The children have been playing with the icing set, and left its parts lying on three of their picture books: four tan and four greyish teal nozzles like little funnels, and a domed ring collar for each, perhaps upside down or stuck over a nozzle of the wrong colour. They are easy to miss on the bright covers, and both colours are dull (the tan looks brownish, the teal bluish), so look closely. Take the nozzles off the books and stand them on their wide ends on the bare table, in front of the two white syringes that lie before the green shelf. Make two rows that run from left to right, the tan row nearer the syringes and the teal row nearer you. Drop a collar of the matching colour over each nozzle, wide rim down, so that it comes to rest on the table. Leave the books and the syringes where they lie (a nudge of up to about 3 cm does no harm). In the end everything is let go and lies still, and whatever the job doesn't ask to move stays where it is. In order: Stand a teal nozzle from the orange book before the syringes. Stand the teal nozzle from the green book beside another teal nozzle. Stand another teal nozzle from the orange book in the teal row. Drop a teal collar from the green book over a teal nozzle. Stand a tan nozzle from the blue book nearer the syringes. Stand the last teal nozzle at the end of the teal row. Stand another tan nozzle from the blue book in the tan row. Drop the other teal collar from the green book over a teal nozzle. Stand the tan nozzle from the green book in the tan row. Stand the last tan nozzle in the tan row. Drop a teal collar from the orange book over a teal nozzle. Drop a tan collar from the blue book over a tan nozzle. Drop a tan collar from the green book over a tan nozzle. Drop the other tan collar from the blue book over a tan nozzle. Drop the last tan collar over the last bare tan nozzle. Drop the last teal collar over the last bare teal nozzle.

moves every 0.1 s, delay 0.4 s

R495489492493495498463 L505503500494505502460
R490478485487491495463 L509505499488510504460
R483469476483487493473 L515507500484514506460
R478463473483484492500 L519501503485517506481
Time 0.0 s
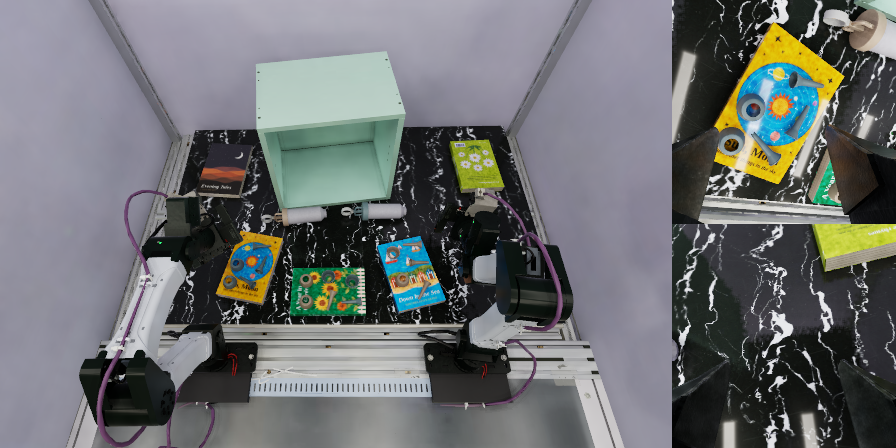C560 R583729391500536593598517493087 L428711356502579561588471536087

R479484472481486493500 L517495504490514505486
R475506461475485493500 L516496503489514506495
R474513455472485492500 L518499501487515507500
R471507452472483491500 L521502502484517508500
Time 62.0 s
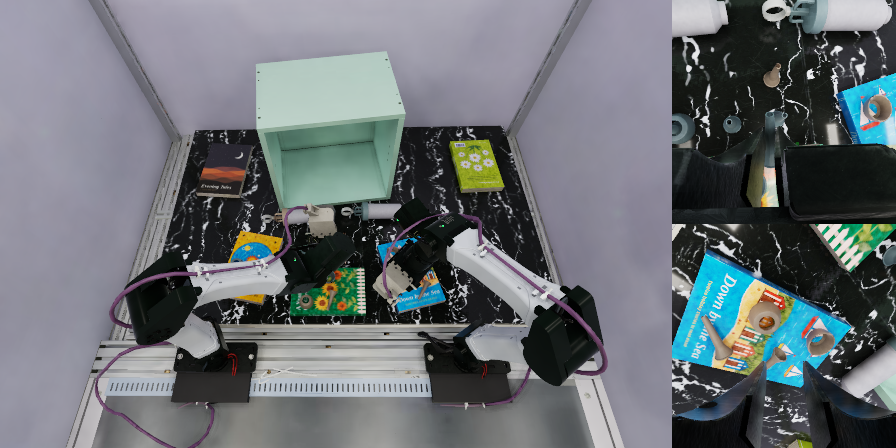C560 R542717341475597500425481564029 L501718361521551583597482487009

R525517494502496482500 L538482509523516498500
R518519501501501488500 L534486506523518497500
R514517501500501491500 L529488503519515496500
R511515501500502493500 L522495501514511496500
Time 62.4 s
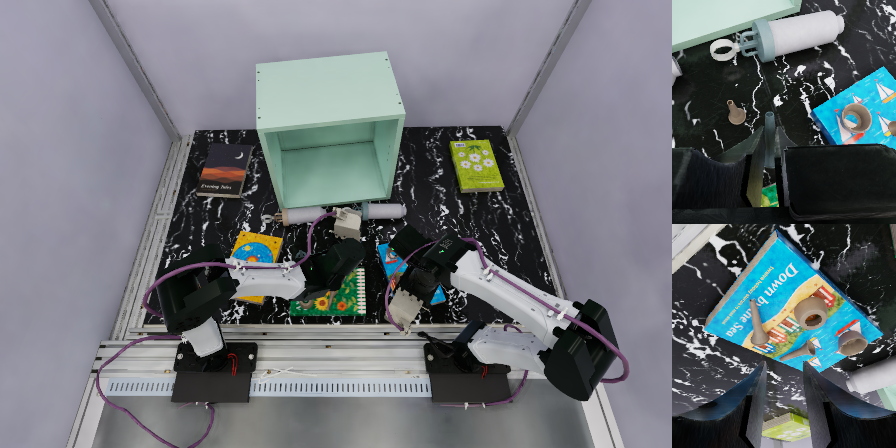C560 R550721333496600506413493549029 L513719367533536587594494466009

R509509501500502495500 L517492501511506494500
R509508500500501495500 L515491501509504492500
R510509498499501494500 L513496501507502492500
R511508498499501494500 L511497500505502493500
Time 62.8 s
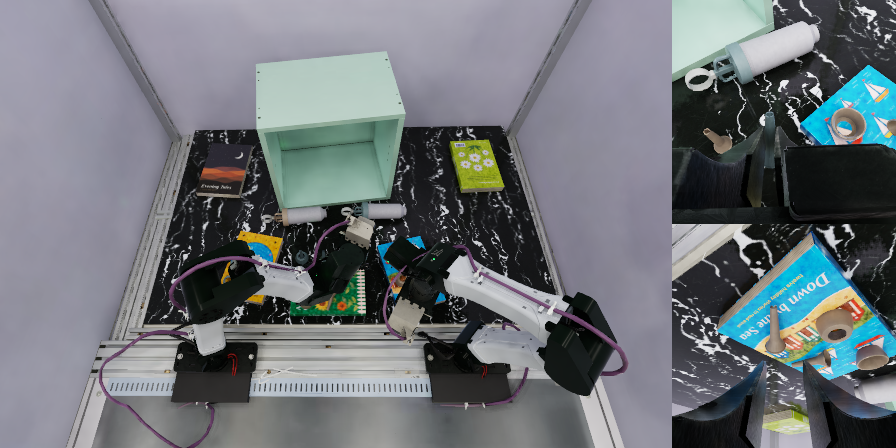C560 R552726334502600507413499549029 L518723368543528586589504454009

R511506497498501494500 L511496499505502493500
R512505497498501494500 L510494499505502493500
R512504496498501493500 L510496499505502493500
R513504496498501493500 L510497499505502494500
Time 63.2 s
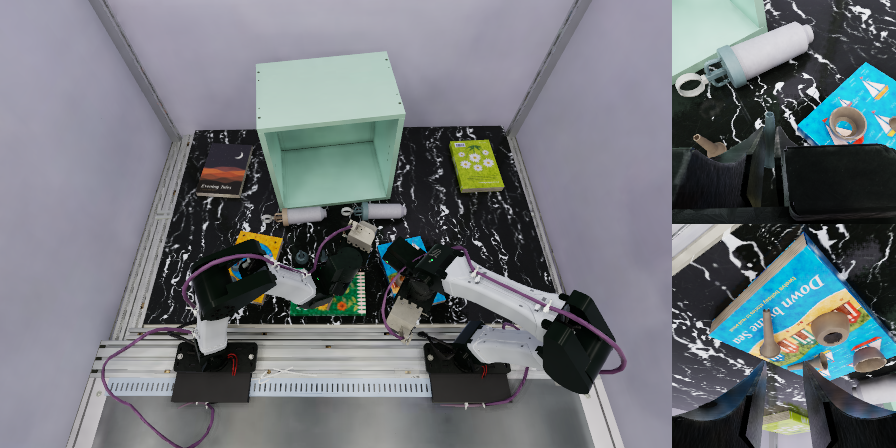C560 R551727334501600508413497549029 L519725368545524586588504453009

R513504496498501493500 L510494499504502494500
R512503496498501494500 L510491499504502494500
R512503496498501494500 L510488499504501493500
R512503496498501494500 L509488499504501493500
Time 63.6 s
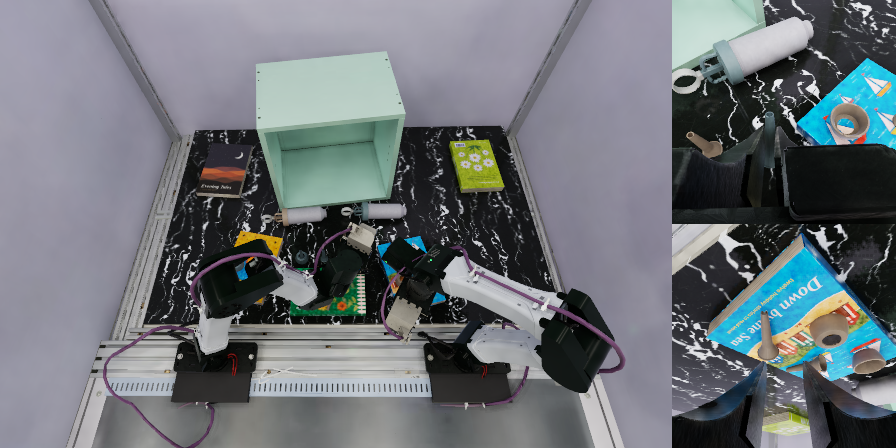C560 R551727335501600508413497549029 L519727369545523586588504453009

R513503496498501494500 L509488499504501494500
R513503496499501494500 L509488499504501494500
R511503496499501494500 L509489499504501494500
R510503496499501495500 L509489499504501494500
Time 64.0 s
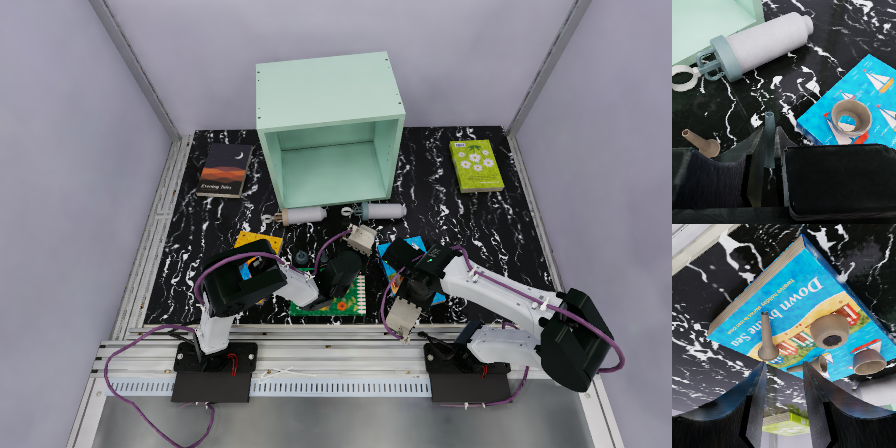C560 R551727335501600508413497549029 L519728369546523586588504452009

R509502497499501495500 L509489499504501494500
R509502497498501496500 L509489499504501494500
R509502497498500496500 L509489499504501494500
R508502497498500496500 L508489499504501495500
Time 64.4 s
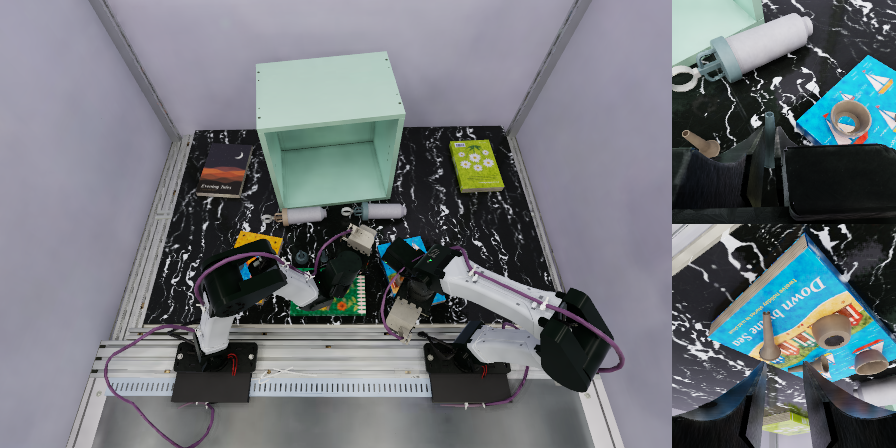C560 R551728335502600508413498549029 L519728369546523586588504452009

R508502496499500496500 L507490499503501495500
R508502497499500495500 L505491500503501496500
R509502497499500496500 L503492501502500497500
R509502497499500496500 L503494500
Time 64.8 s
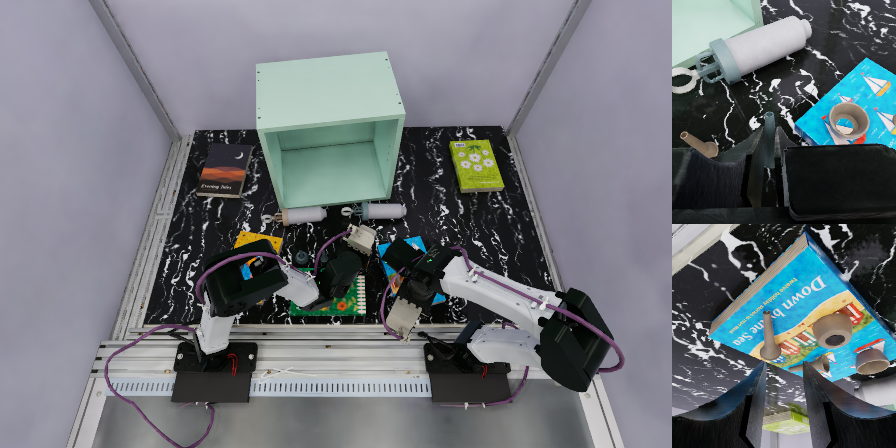C560 R551728335502600508413498549029 L520727368546521586588503452009

R508502497498500496500 L502495500
R508502496498500496500 L502495500
R508502497499501496500 L502495500
R508502497499500496500 L502495500
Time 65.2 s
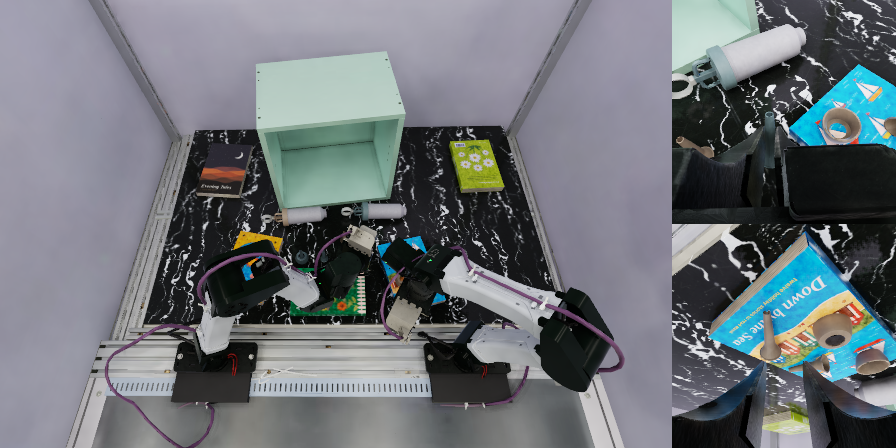C560 R551728335502600508413498549029 L521726368547519586587502452009

R509502497499500496500 L502495500
R509502497499500496500 L502495500
R509502497498500496500 L502496500
R509502497498501496500 L501497501
R508502497499500496500 L500498501
R508502497499500496500 L500498501
R508502497499500496500
R509502497499501496500
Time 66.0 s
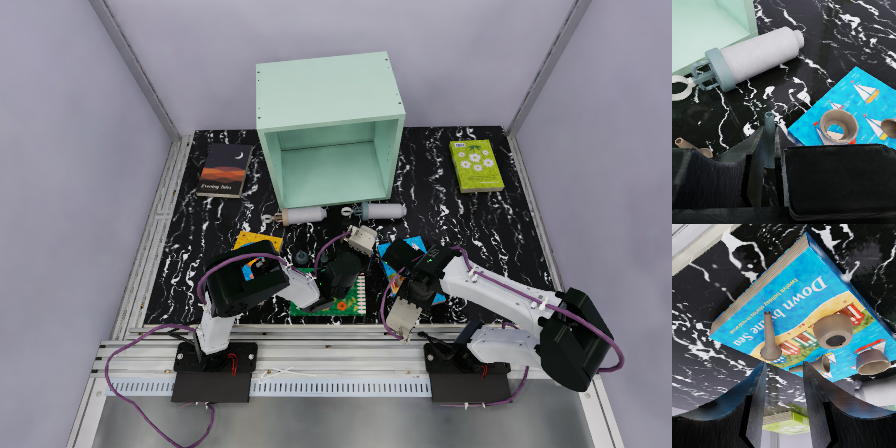C560 R551728335502600508413498549029 L522726368548518586587501451009

R509502497499500496500
R511508494498500496500 L498505499
R514512492498500496500 L497510498
R513512492499500496500 L497511498
R510507495500500497500 L497515498
R507501499 L497513499
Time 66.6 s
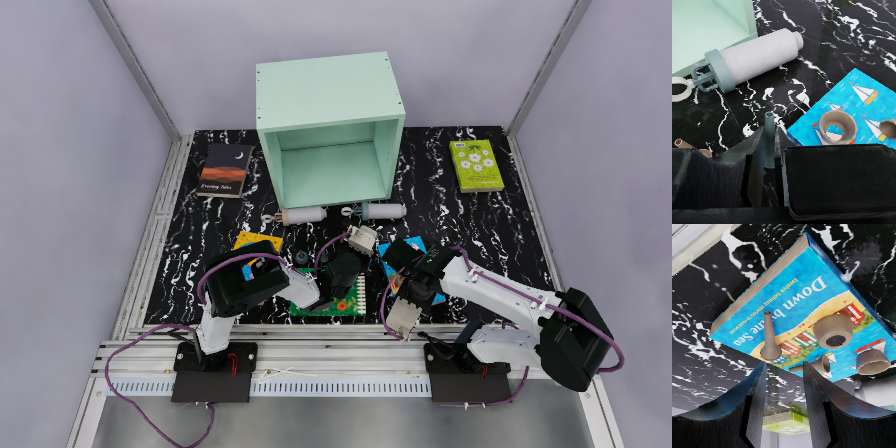C560 R552728335502600508413498549029 L522725368548518586587501451009

R506500500 L498512499
R507500499 L498511499
R507500498500500497500 L498511499
R508500497499500497500 L498511499
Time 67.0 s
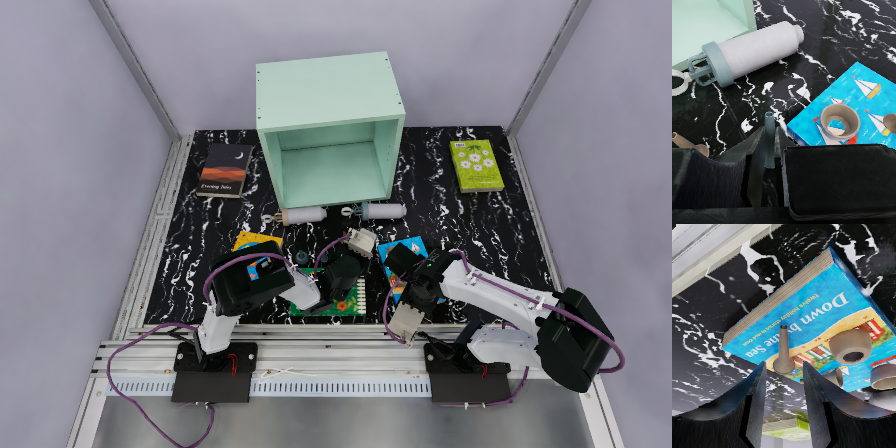C560 R554731333504600507413500549029 L521729368548518586587501451009

R508500497499500497500 L498510500
R508500498499501497500 L498508499
R508500497500500496500 L498505500
R508500497500500496500 L498502499
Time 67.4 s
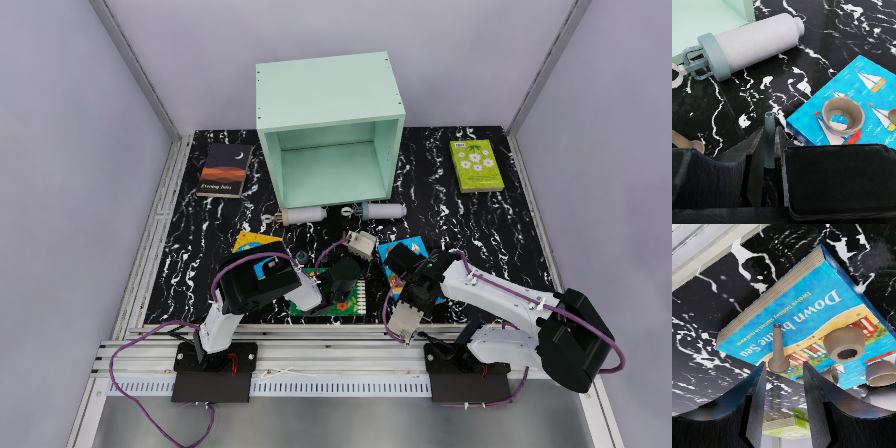C560 R553731333503600508413499549029 L521731368548517586587501451009

R508500498500500496500 L498503499
R508500498499500497500 L497503499
R508500497499500497500 L497504499
R508500497499500497500 L497504499
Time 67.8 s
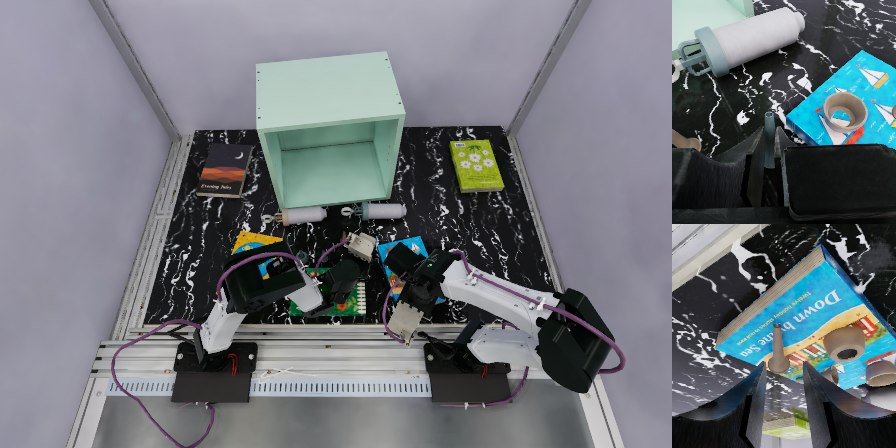C560 R553731333503600508413499549029 L521733368548517586587501451009

R507500497499500497500 L497504500
R508500497499500497500 L497504500
R508500498499500497500 L498504500
R508500498500500496500 L497504500
R508500497500500496500 L497504499
R508500497500500496500 L497504499
R508500497499500497500 L497504499
R508500497499500497500 L497504500
R508500497499500497500 L497504500
R508500497499500497500 L498504500
R508500497499500497500 L498503500
R508500497499500496500 L498503500
R508500497500500496500 L498503500
R508500497500500496500 L498503500
R508500498499500497500 L498503500
R508500497499500497500 L498503500
R508500497499500497500 L499503500
R507500497499500497500 L499502500
R508500497499500497500
R508500497499500496500
R508500498500500496500
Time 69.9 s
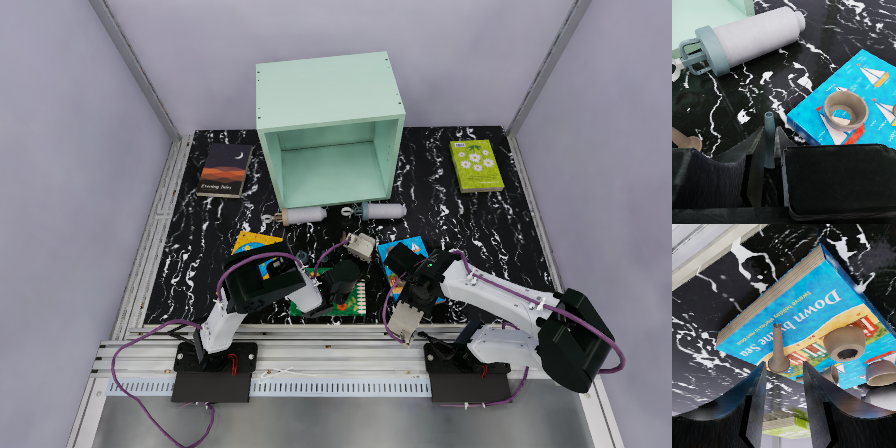C560 R553731333503600508413499549029 L521733367548518586587501451009

R508505497500500496500
R508510497499501497500
R508513497499500497500
R508513497499500497500
R507511498499500497500
R506511499499500497500
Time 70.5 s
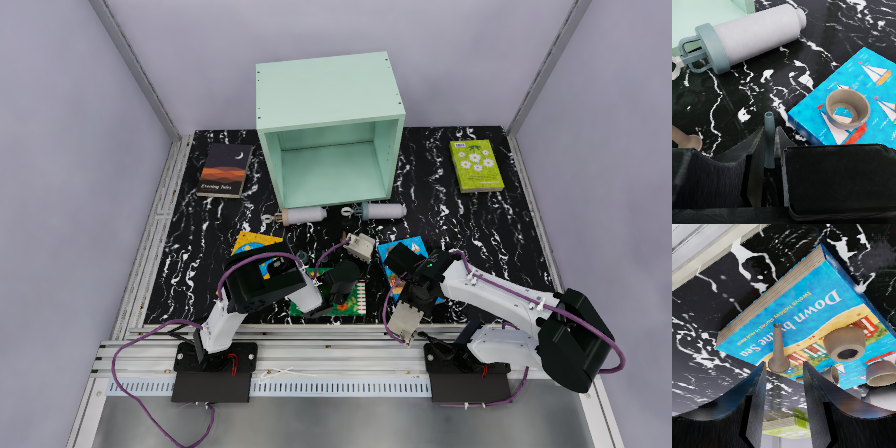C560 R553732333503600508413499549029 L521733367548518586587501452009

R505511500500500497500
R505511499499500496500
R505508499499500496500
R505504499499500497500
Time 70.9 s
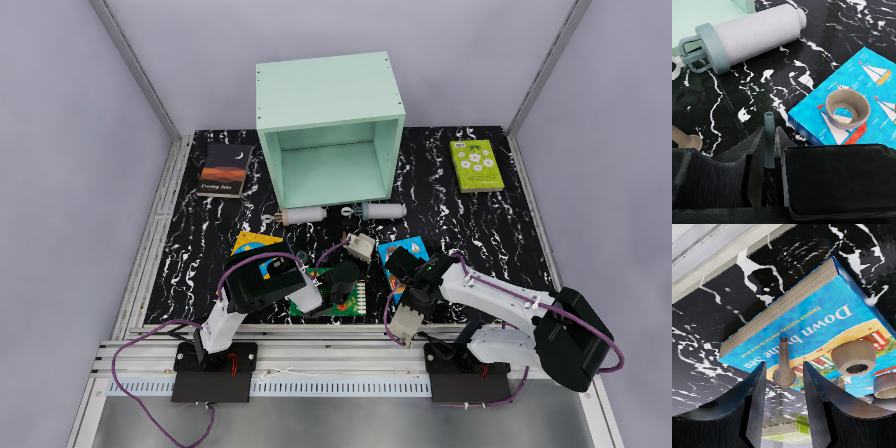C560 R554735333504600507413499549029 L521733367548518586587501452009

R506502498500500497500
R507502497500500497500
R508502497499500496500
R508501497499500496500
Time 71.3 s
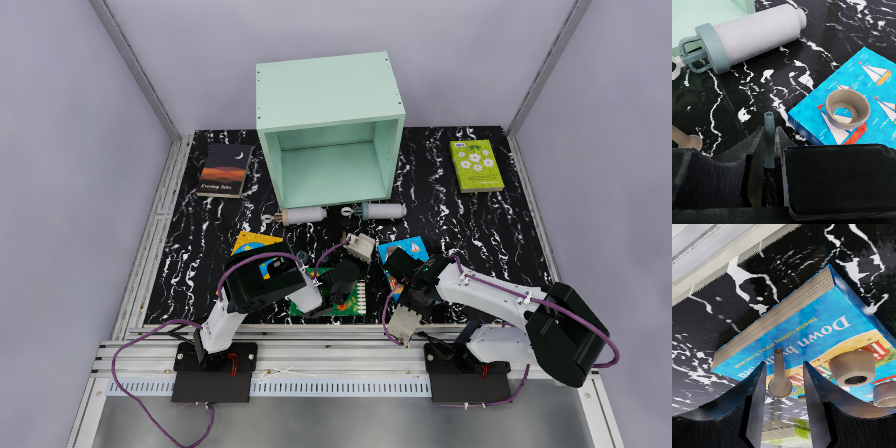C560 R553737333503600508413499549029 L521733367547518586587501452009

R507501497499500497500
R507501497499500497500
R507501497499500497500
R508501497499500496500
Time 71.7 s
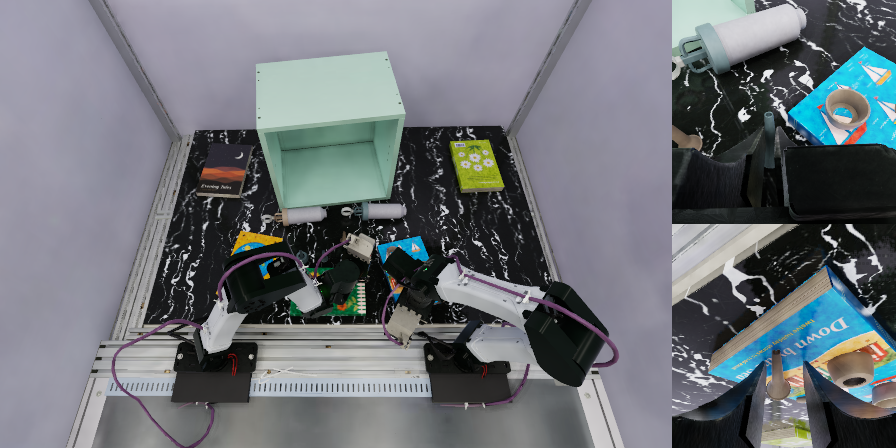C560 R553738334504600508413499550029 L521733367547518586587501452009

R508501497499500496500
R507501497499501496500
R507501497499501497500
R507501497499500497500
R507501496499500497500
R507501496499500497500
R507501496499500497500
R506501497499500497500
R506501497499500497500
R506501497499500497500
R506501497
R506501497
R505501496
R505501496
R505501496
R507501495
R509501495
R508501495499500498477 L500500500500500500522
R507500496499500498477 L500500500500500500522
R506500496499500498484 L500500500500500500518
R506499497
R506500497
R506500497
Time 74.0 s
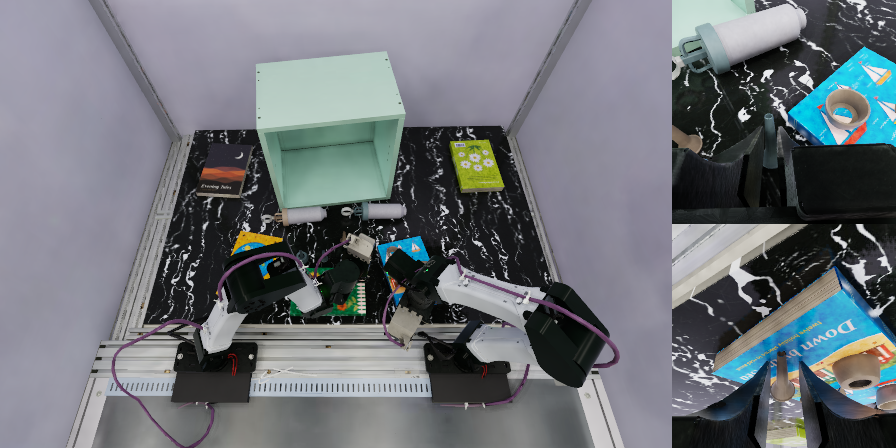C560 R554738333504600508413500550009 L521733367547518586587501452029

R505500497
R505494497 L500490500
R505487497 L500480500
R505474497 L500463500
R503460499 L501446500
R500464501 L498443498494496499526
R502476500 L494450496486493500526
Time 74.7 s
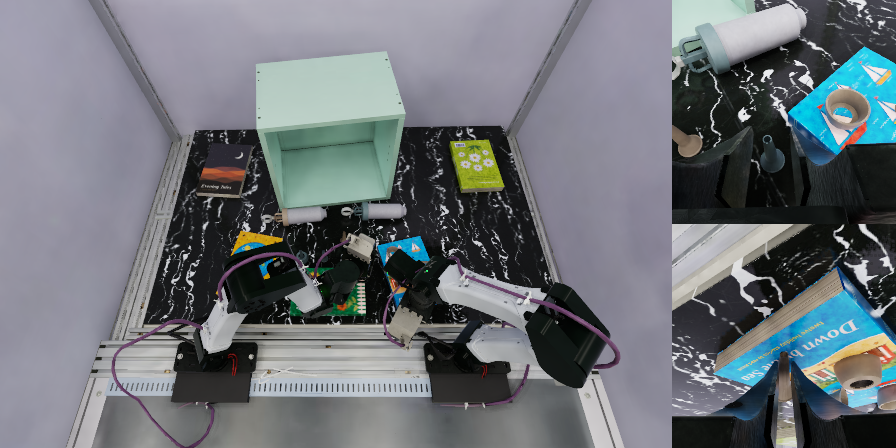C560 R555738333505600507413501550009 L521734367547519586587502452030

R506490496498500497500 L490466493479490502519
R506494497498500497500 L486478489475488503500
R498482504496504505500 L480494486473487505500
R492470510493508511500 L475505484472486506500
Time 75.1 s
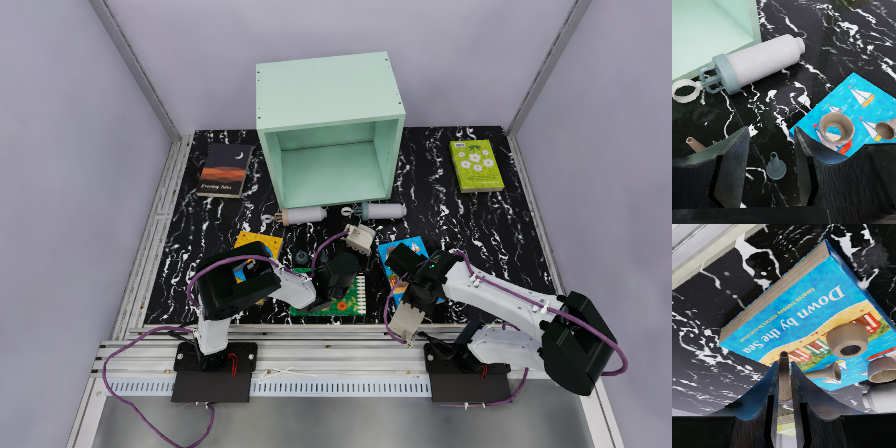C560 R554729333503600509413499550009 L520718367546520587589499454055

R484460519490511517500 L474508483472486506500
R477458521488511520500 L473505483473485505500
R481473510488506515500 L479499488480489502500
R479480507487505516500 L479496487480489501500
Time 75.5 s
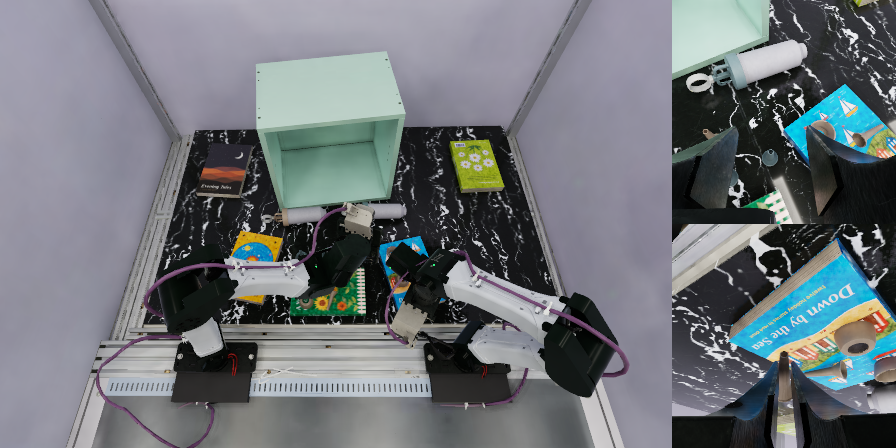C560 R555727333503600506415499553009 L518711365537538585593489464056

R478482508487506517500 L479495486478488500500
R474483516486509521500 L478492487476486499500
R470485522487511523500 L478491487475485499500
R468489521487511525500 L475496484473485500500
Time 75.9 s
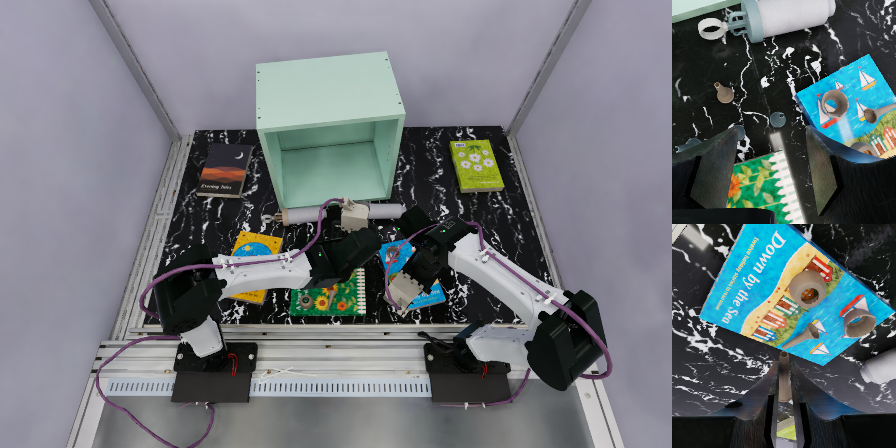C560 R550717341488599500423491563009 L512715360526557578597488477056

R466491522487511526500 L474499481472486502500
R464490525488512527500 L474501480471486502500
R463488529489513527500 L475504479471486503500
R463487531490514528500 L474506478470486504500
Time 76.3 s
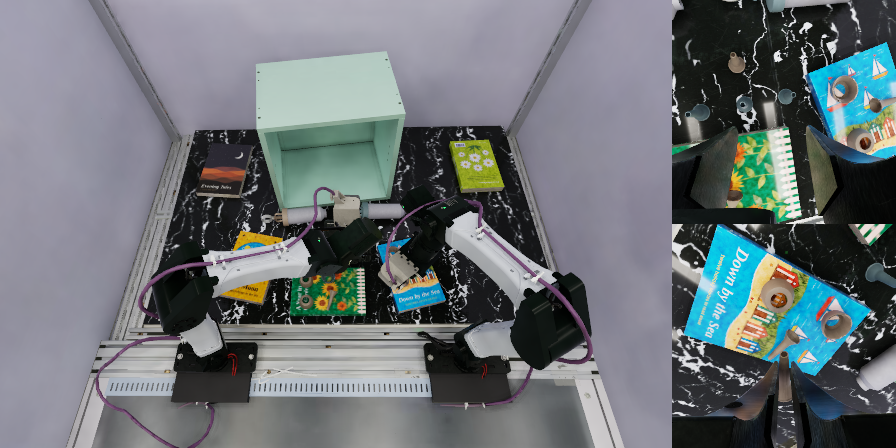C560 R545715347472595489433488573009 L508713357518572567598483492056

R463486532490515528500 L475506477470486504500
R463486532490515528500 L475503477470486504500
R463485533490515529500 L476501476470486503500
R463484535490516529500 L476502476470486503500
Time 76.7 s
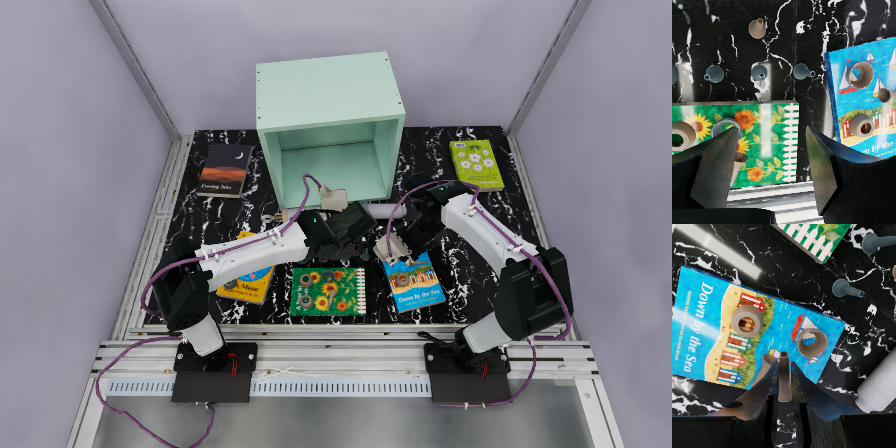C560 R537716353452586482445487583009 L502712354510586551598482509056

R464483536490516529500 L476504475470486503500
R464481537490516529500 L479512477470486503500
R464480539491516529500 L484517479470486503500
R465480540491516530500 L493525486477490502500
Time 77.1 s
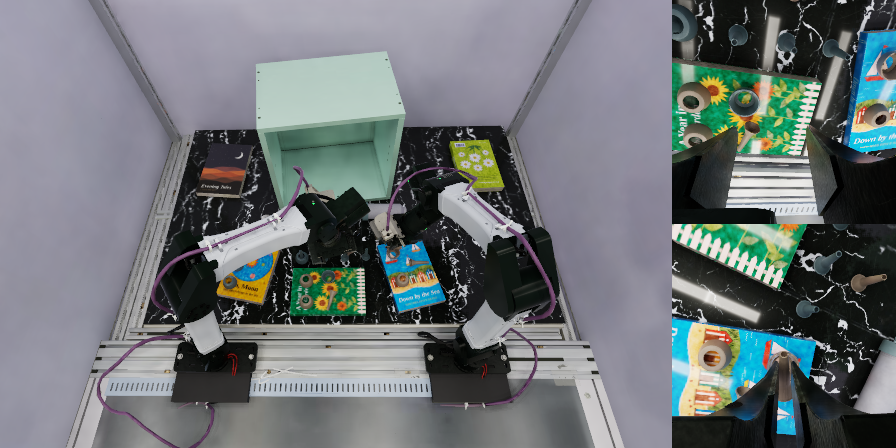C560 R530717360434573481461488591009 L497713350504595529596488525056

R466482539491515530500 L500529491485493501500
R472491532490515530500 L503525495491496500500
R477499525488514529500 L503523497494497500500
R485503519492510523500 L501515498495498500500
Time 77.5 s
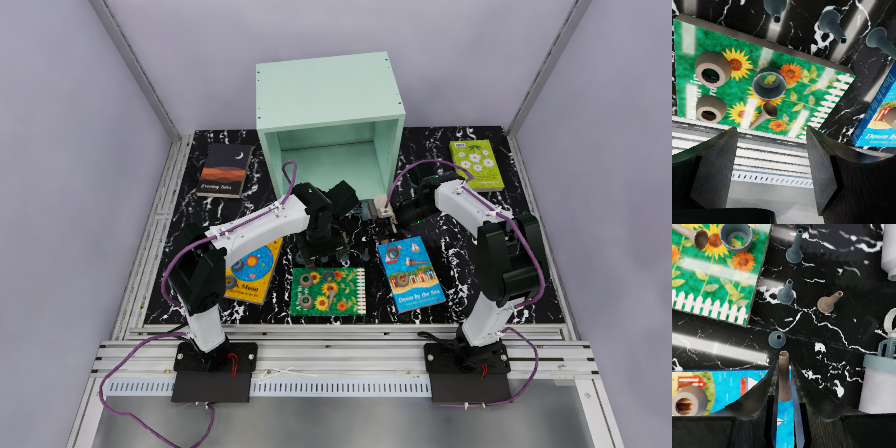C560 R521717368418556486479493597009 L492719346500600506592498539056

R489500517498505517500 L499510497496498501500
R492496516503501512500 L497505496496498501500
R495496511504499509500 L496503494496498501500
R497499507503498507500 L495503494495498502500
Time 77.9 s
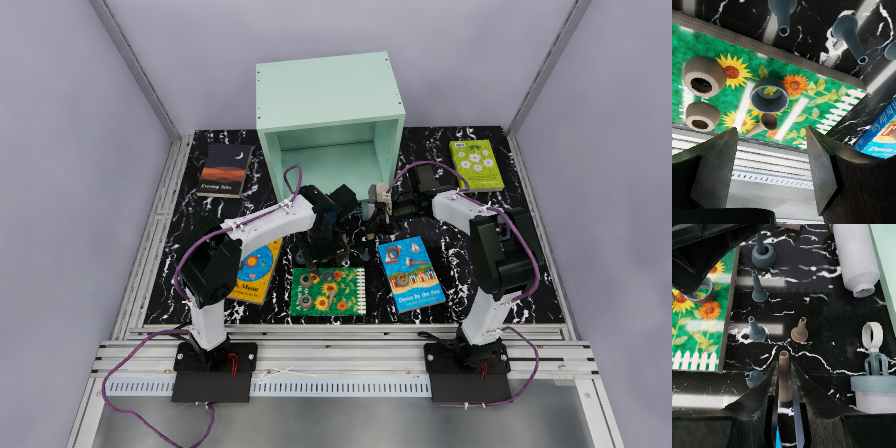C560 R515721373407537495496504600009 L493726346500600502591499541056

R499502503502498506500 L494503494495498502500
R499503502502498505500 L494502494495498502500
R500504501502498505500 L494502494495498502500
R500504502502498505500 L495502493495498502500
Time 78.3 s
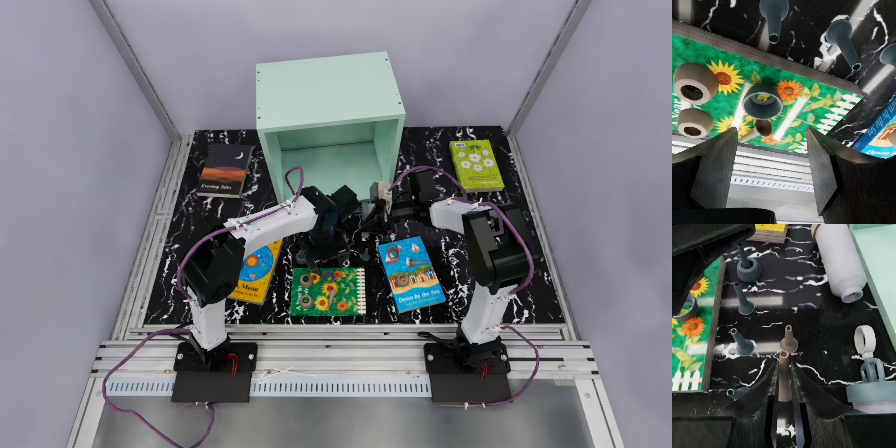C560 R513723377405532498499503600009 L494727347501600502591498541056

R500501502502498505500 L495502493495498502500
R500498502502498504500 L495502494495498502500
R500495501502498504500 L494502494495498502500
R500494501502498504500 L494502494495498502500
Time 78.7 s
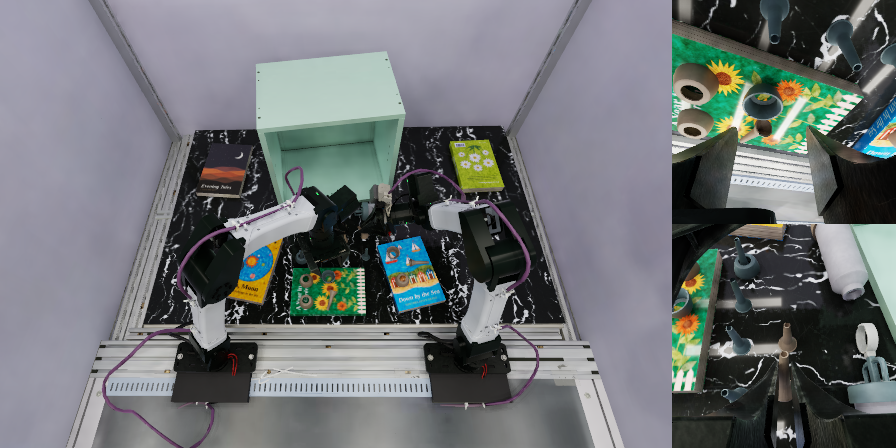C560 R513726377405531498499503600009 L494727347501600502591498541056

R500494501501498504500 L494502494495498502500
R500494501501498504500 L495502494495498502500
R500494501501498504500 L495502493495498502500
R500494501502498504500 L495502493495499502500
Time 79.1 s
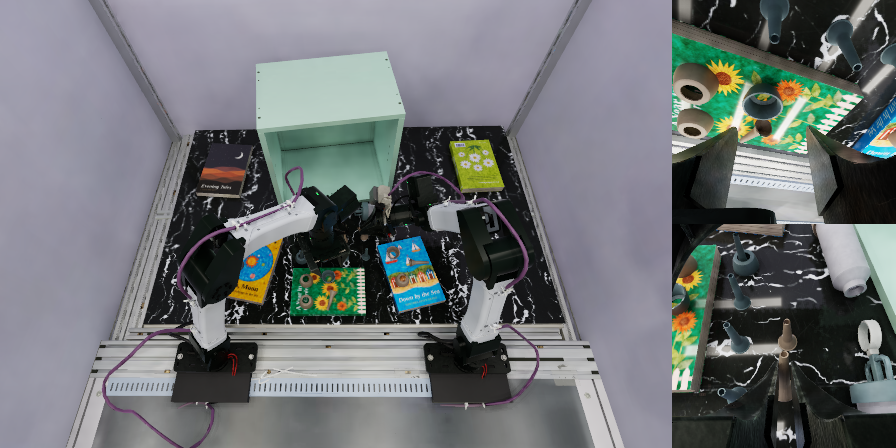C560 R513727377405531498499503600009 L494727347501600502591498541056

R500494501502498504500 L495502494496499502500
R500495502502498504500 L494502494496499503500
R500495502501499504500 L494502494496499503500
R500495502501499504500 L494503494496499503500
R501496502501499503500 L494503494496499503500
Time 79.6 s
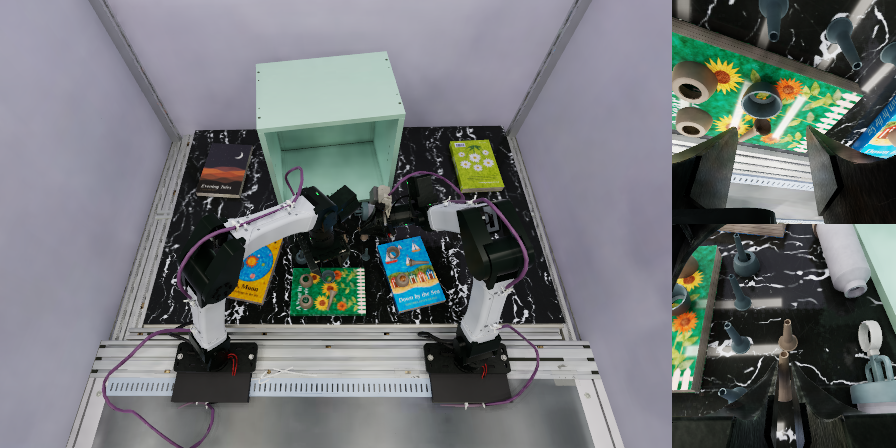C560 R513726376405530498498503600009 L494727346502600502591498541056

R501497501501499503500 L494502494496499503500
R501497501501499503500 L494502494496499503500
R501497501501499503500 L494502495496499503500
R501498500501499503500 L494502495496499503500
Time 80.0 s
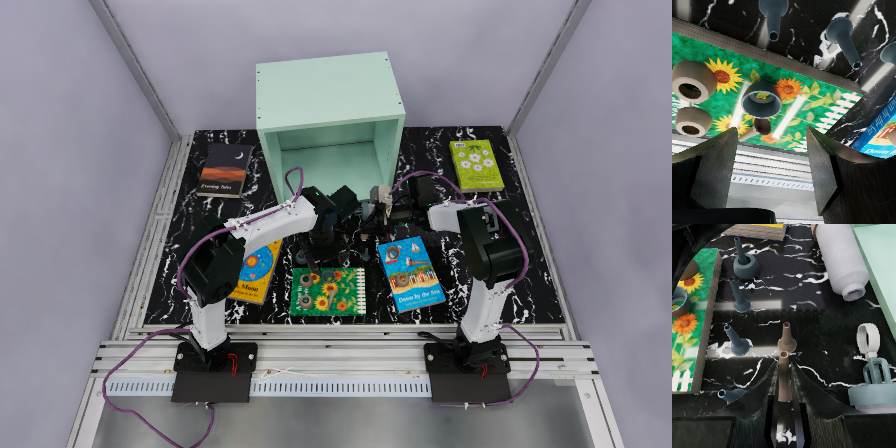C560 R513726377404530498498502600009 L494727346502600502591498541056

R501498500 L494502495496499503500
R501498500 L494502494496499503500
R501497501 L494502495496499502500
R501497501 L495501495496499502500
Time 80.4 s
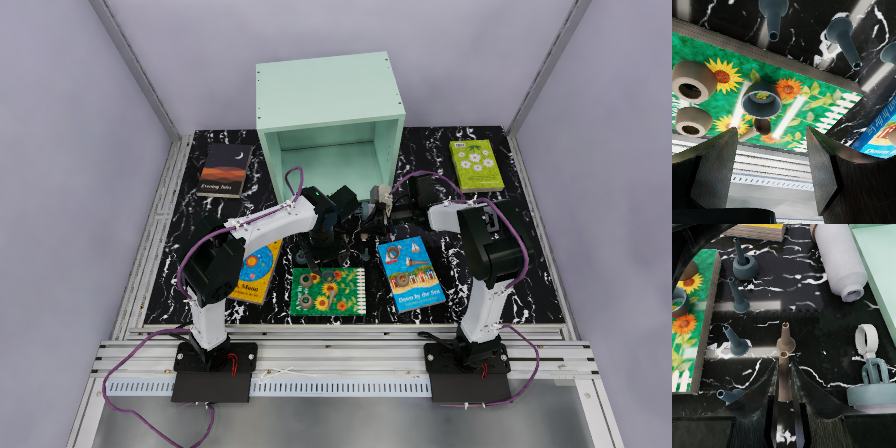C560 R513726377404529498498502600009 L494727346502600502591498541056

R501497501 L495501495497499502500
R501497501 L495501495497499502500
R500497500 L495501495497499502500
R501497501 L494501495497499502500
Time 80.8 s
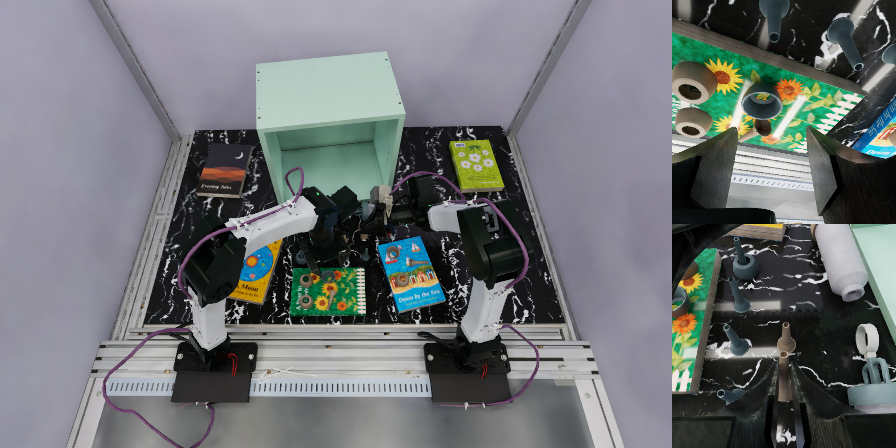C560 R513726377404529498498502600009 L494727346502600501591498541056

R500507502 L492509494497499502500
R500516504 L489518493497499502500
R500519504 L490523494497499502500
R501516502 L494523498
R501506502502499502500 L500517503
R501499503503499503500 L501515503
R501498503502499503500 L500511502
R501498503502499503500 L499508501
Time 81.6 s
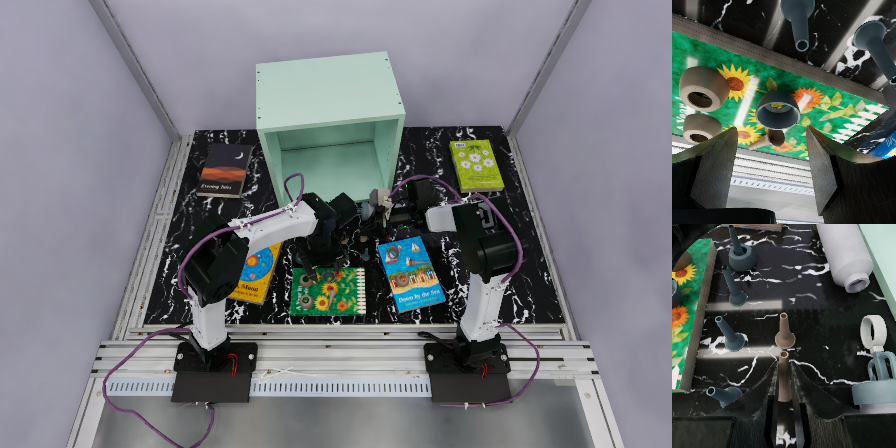C560 R513732377405530497498504600009 L491733344499600498591501542056

R501498502502499502521 L499505501499499500468
R500498502502498502521 L498504500499499500468
R500497502502498503518 L498503500498499501477
R500497502502499503500 L497502499498499501488
